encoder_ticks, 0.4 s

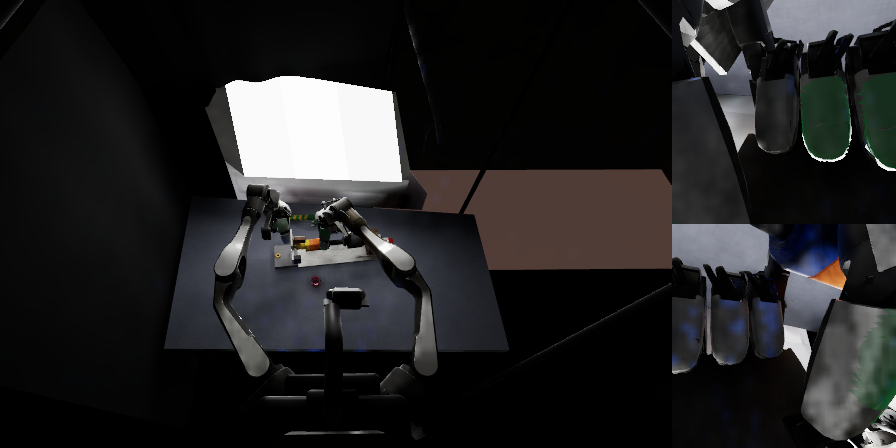R joints -6 -117 126 -5 -52 -37, 506 58 94, -53 45 -72, -82 -7 56, 40, tips 29 107 71, 32 41 76, 19 75 5, 35 73 -7, 50 72 -24. L joints 1 -87 123 -7 69 50, 492 188 141, -49 -69 -54, 66 12 -74, 18, tips 39 -99 65, 37 -55 68, 19 -76 8, 34 -74 -5, 46 -74 -24. Camera -182 24 1294, 54 -1 -84, 0 -100 1
1982,713,3476,1997,1461,1625,40,29,107,71,32,41,76,19,75,5,35,73,-7,50,72,-24,2064,1054,3453,1963,2839,2619,18,39,-99,65,37,-55,68,19,-76,8,34,-74,-5,46,-74,-24

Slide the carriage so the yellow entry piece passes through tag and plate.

1981,700,3489,2000,1471,1621,20,29,107,71,32,40,76,19,75,5,35,73,-7,50,72,-24,2064,1054,3453,1963,2839,2619,0,39,-100,65,37,-55,68,19,-76,8,34,-74,-5,46,-74,-24
